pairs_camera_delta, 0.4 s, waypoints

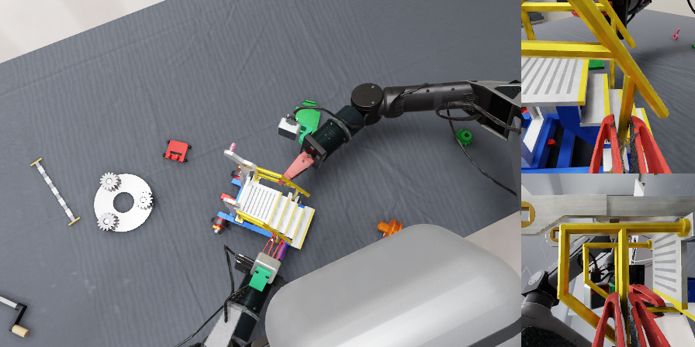R 50 11 758, -74 65 -16, 0 24 97, 7. L 33 137 782, 44 -77 46, 89 44 -11, 6. Camera 923, 0 -23 -97

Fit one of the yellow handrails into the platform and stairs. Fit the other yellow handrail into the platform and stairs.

R: position x=+1 y=+1 z=+0 rotation rx=-0.2 ry=+0.1 rz=+0.0 grip=+15 | L: position x=+1 y=+1 z=+0 rotation rx=+0.0 ry=+0.0 rz=+0.1 grip=+15
